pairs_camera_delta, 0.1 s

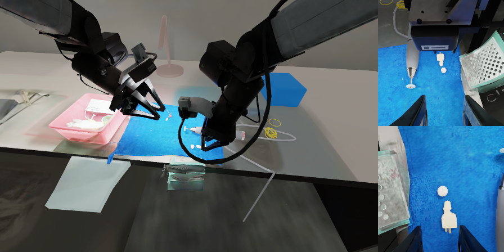R 45 42 410, -34 67 66, 22 -62 75, 32. L -76 -37 385, 80 55 22, -23 64 -74, 33. Camera 339, 2 -75 -67

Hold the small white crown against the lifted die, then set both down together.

R: position x=+7 y=-33 z=-23 rotation rx=+1.6 ry=-0.5 rz=+1.1 grip=+1 | L: position x=+0 y=+0 z=+0 rotation rx=+0.1 ry=+0.0 rz=+0.0 grip=+1
